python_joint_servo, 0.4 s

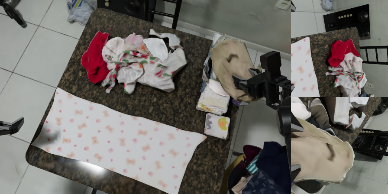R joints -53 -38 42 -79 -32 51 33, 634 -215 166, 50 48 -72, 70 -72 1, 52. L joints 51 25 66 -138 37 48 -45, 260 475 223, 77 -23 -60, -27 -96 2, 107. Camera 219 14 959, 27 9 -96, 32 -95 0
right.servo_j([-0.923, -0.669, 0.735, -1.375, -0.555, 0.895, 0.579])
right.gripper.move(0.052)
left.servo_j([0.883, 0.444, 1.150, -2.416, 0.638, 0.844, -0.787])
left.gripper.move(0.107)

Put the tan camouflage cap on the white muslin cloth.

right.servo_j([-0.950, -0.689, 0.716, -1.441, -0.580, 0.973, 0.573])
right.gripper.move(0.035)
